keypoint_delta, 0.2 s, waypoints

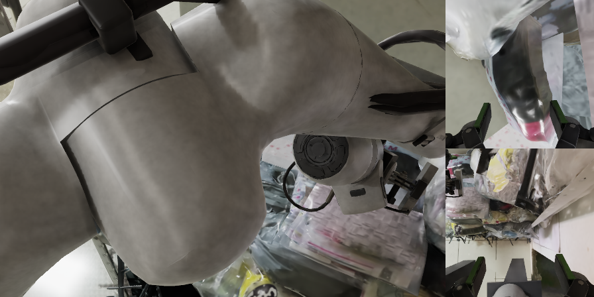R 372 450 159, 19 88 44, 92 0 -38, 91. L 264 736 551, 44 73 52, -44 69 -58, 79. Camera 1099, 0 79 61, 100 0 0

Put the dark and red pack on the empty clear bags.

L490482486492504497501500501
